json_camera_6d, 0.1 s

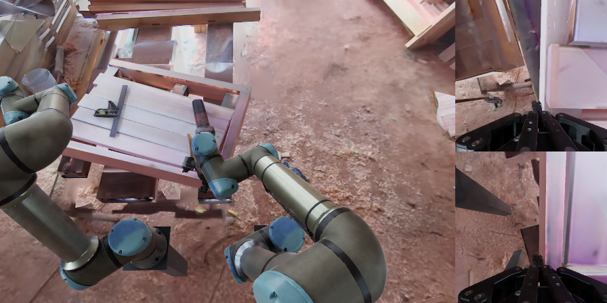R -72 132 1018, -2 50 87, 26 -84 48, 1. L -768 -69 1135, -2 49 87, 96 25 -11, 0. Camera 1048, 1 -50 -87
{"right": {"position": [-0.072, 0.132, 1.018], "rotation": [-0.966, -0.230, 0.115, 0.257, -0.837, 0.483], "gripper": 0.001}, "left": {"position": [-0.768, -0.069, 1.135], "rotation": [0.273, -0.836, 0.476, 0.962, 0.249, -0.115], "gripper": 0.000}}

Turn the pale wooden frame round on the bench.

{"right": {"position": [-0.070, 0.129, 1.021], "rotation": [-0.966, -0.231, 0.115, 0.258, -0.837, 0.482], "gripper": 0.000}, "left": {"position": [-0.759, -0.065, 1.136], "rotation": [0.275, -0.833, 0.481, 0.961, 0.246, -0.125], "gripper": 0.000}}
